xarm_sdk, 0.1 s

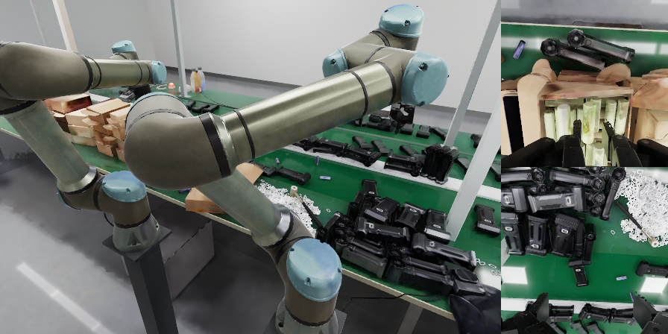R 379 -329 412, 49 4 -87, -7 100 1, 88. L 353 544 272, 25 0 -97, -2 100 0, 24. Camera -440 -410 710, 75 45 -49, 51 -86 0
right.set_servo_cartesian([378.9, -328.7, 411.8, 179.4, 29.4, -176.2])
right.set_gripper_position(850)
left.set_servo_cartesian([353.2, 544.2, 272.1, -179.7, 14.6, -178.6])
left.set_gripper_position(237)

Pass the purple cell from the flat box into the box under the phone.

right.set_servo_cartesian([388.3, -262.8, 375.0, 178.3, 31.3, -169.8])
right.set_gripper_position(759)
left.set_servo_cartesian([370.0, 562.8, 323.6, -179.6, 11.9, -174.4])
left.set_gripper_position(362)
